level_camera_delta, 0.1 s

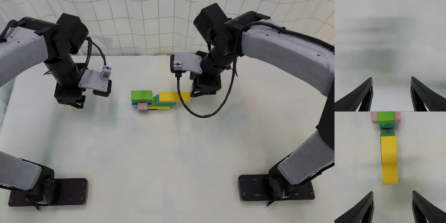R 84 594 362, -35 94 1, 1 -1 100, 55. L -236 606 331, 0 100 0, 2 0 -100, 55. Camera 716, 1 90 43, 100 -1 0

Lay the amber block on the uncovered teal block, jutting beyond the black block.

R530496496502497500501 L500500500500500500501
